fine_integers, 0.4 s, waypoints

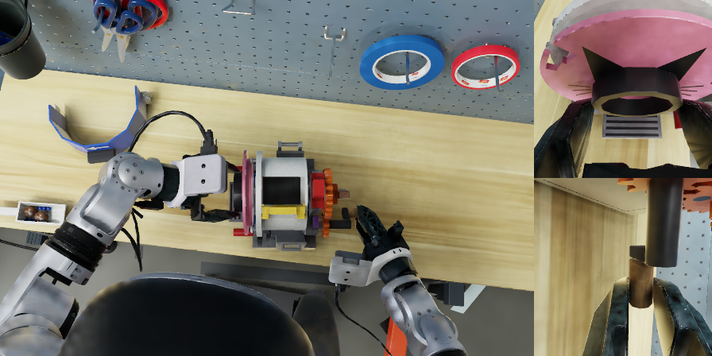R 243 -150 61, 76 45 -47, 50 6 87, 15. L 240 49 115, 11 -76 -64, -99 -15 0, 60. Camera 105 -19 811, 23 3 -97, 14 -99 0
24314,-15001,6121,13829,19370,13072,1543,24036,4929,11516,18387,-15895,8662,5986

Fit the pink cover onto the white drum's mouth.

24308,-15014,6138,13827,19350,13082,879,23999,4061,11404,18372,-15907,8609,1924
